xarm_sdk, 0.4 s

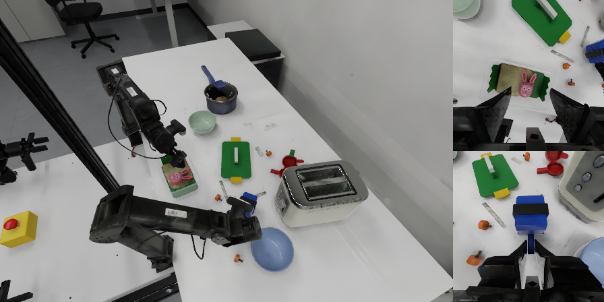R 290 -300 37, 47 42 -78, 67 -74 1, 12. L 147 -39 135, 28 -5 -96, 31 -94 14, 75. Camera 123 -568 798, 24 58 -78, 92 -39 0
right.set_servo_cartesian([290.0, -299.5, 36.6, 179.5, -39.1, 42.4])
right.set_gripper_position(114)
left.set_servo_cartesian([147.4, -39.1, 134.6, 171.8, -14.3, 20.0])
left.set_gripper_position(725)

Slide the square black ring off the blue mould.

right.set_servo_cartesian([279.9, -273.1, 74.9, 177.7, -40.8, 46.6])
right.set_gripper_position(0)
left.set_servo_cartesian([170.4, -35.0, 143.0, 168.5, -5.8, 27.5])
left.set_gripper_position(739)
